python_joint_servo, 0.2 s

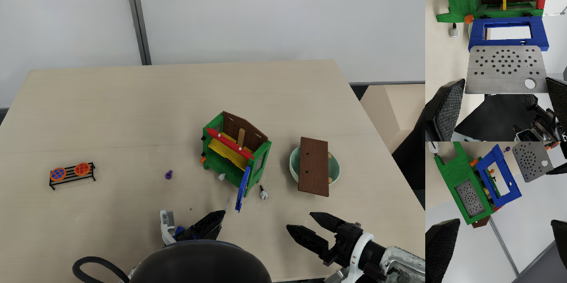R joints 48 -75 -53 -32 -78 -32 -27, 225 -184 181, 66 65 -38, -48 75 46, 80. L joints 0 -1 -2 -26 -101 46 26, 255 -27 115, 65 -76 -5, 1 -6 100, 72. Camera 19 2 671, 63 -3 -78, -2 -100 2
right.servo_j([0.836, -1.315, -0.921, -0.560, -1.355, -0.566, -0.465])
right.gripper.move(0.080)
left.servo_j([0.001, -0.018, -0.040, -0.453, -1.764, 0.804, 0.445])
left.gripper.move(0.072)

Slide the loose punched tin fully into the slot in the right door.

right.gripper.move(0.081)
left.servo_j([0.007, -0.026, -0.075, -0.436, -1.769, 0.794, 0.422])
left.gripper.move(0.031)
